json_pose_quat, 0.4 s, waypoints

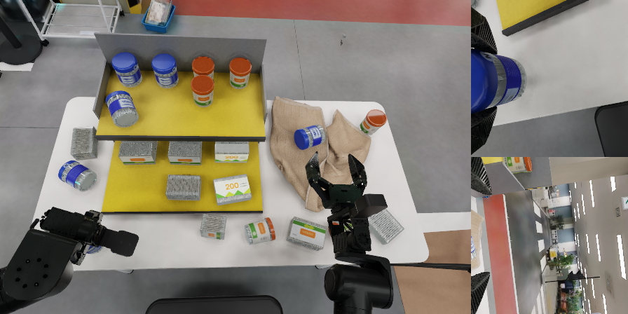R 503 -311 210, 100 0 0, 0 -99 -15, 95. L 292 341 66, 7 25 -96, -97 26 0, 69. Camera 149 -2 866, 44 -6 -89, -2 -100 6
{"right": {"position": [0.503, -0.311, 0.210], "rotation": [0.054, -0.705, 0.051, -0.705], "gripper": 0.095}, "left": {"position": [0.292, 0.341, 0.066], "rotation": [0.105, -0.604, 0.786, 0.081], "gripper": 0.069}}

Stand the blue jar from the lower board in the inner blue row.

{"left": {"position": [0.300, 0.337, 0.049], "rotation": [0.103, -0.606, 0.784, 0.087], "gripper": 0.028}}
